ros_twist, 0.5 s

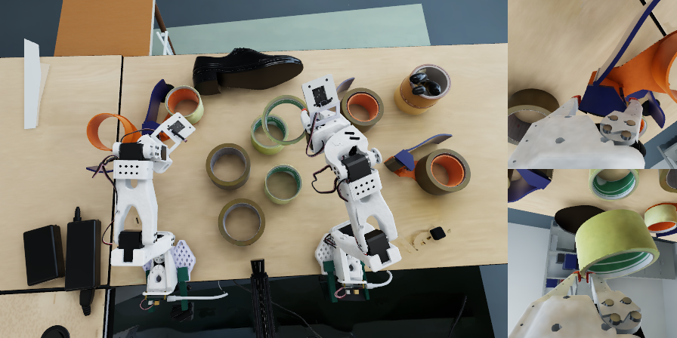R 235 -95 218, 81 26 -53, -33 94 -4, 6. L 204 189 114, 24 0 -97, 70 69 18, 52. Camera 6 14 696, 26 -3 -96, -5 -100 2

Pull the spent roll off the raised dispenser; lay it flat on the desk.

right_twist: {linear: {x: -0.009, y: -0.026, z: -0.032}, angular: {x: 0.00, y: 0.05, z: -0.09}}
right_gripper: {position: 0.000}
left_twist: {linear: {x: 0.001, y: 0.114, z: -0.007}, angular: {x: 0.06, y: 0.04, z: 0.28}}
left_gripper: {position: 0.013}
